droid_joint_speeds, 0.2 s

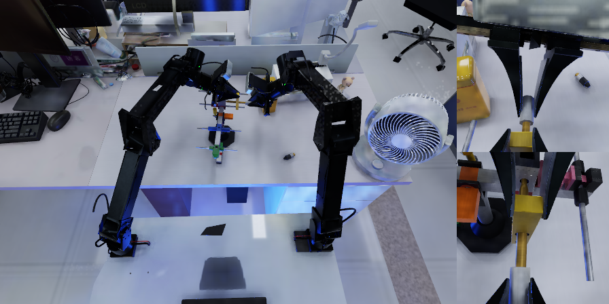R joints 8 117 104 -51 -42 -68, 459 -116 153, 18 70 -69, 98 -12 13, 14. L joints -23 145 146 -55 60 52, 466 -63 189, -10 -91 -40, -99 11 2, 16. Camera -195 -25 835, 54 0 -84, -3 -100 -1

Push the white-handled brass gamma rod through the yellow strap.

[0.02, 0.01, 0.01, 0.01, 0.01, 0.02, 1.00, 0.00, 0.00, 0.00, 0.00, 0.00, 0.00, 1.00]
